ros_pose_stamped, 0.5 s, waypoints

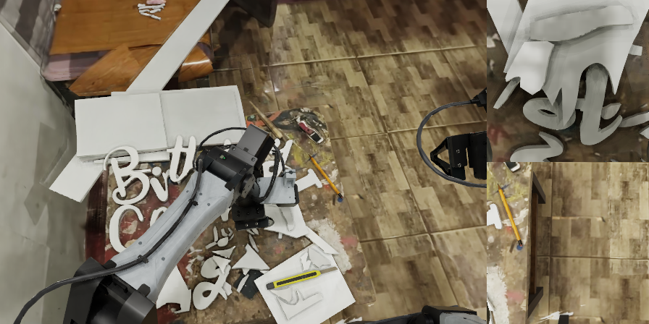R 277 -352 312, 48 1 -88, 0 -100 -1, 98. L 314 -16 102, 2 -30 -95, -99 9 -5, 83. Camera 91 54 800, 43 -7 -90, -17 -99 0
right_pose: {position: {x: 0.2774, y: -0.3522, z: 0.3117}, orientation: {x: -0.969, y: 0.001, z: -0.247, w: 0.007}}
right_gripper: {position: 0.0982}
left_pose: {position: {x: 0.3139, y: -0.0160, z: 0.1025}, orientation: {x: 0.663, y: -0.733, z: 0.120, w: 0.092}}
left_gripper: {position: 0.0828}

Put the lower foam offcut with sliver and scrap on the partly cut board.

right_pose: {position: {x: 0.2775, y: -0.3522, z: 0.3119}, orientation: {x: -0.969, y: 0.001, z: -0.247, w: 0.007}}
left_pose: {position: {x: 0.3346, y: -0.0504, z: 0.0798}, orientation: {x: 0.537, y: -0.830, z: 0.083, w: 0.125}}
left_gripper: {position: 0.0827}
